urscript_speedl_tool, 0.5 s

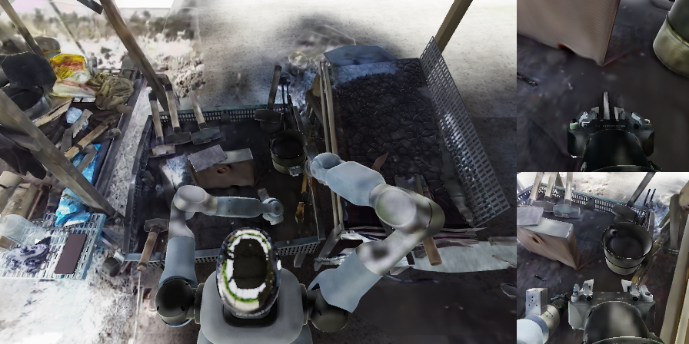R 164 1028 715, -22 81 54, 91 -4 42, 59. L 30 1319 701, -8 83 55, 91 -16 38, 33. Camera 1816, 0 83 56, 100 0 0

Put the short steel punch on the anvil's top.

speedl(in_tool([0.000, 0.000, 0.000, 0.00, 0.00, 0.00]), a=5) # right
rq_move(107) # right
speedl(in_tool([0.002, 0.003, 0.001, 0.00, 0.00, -0.01]), a=5) # left
rq_move(187) # left
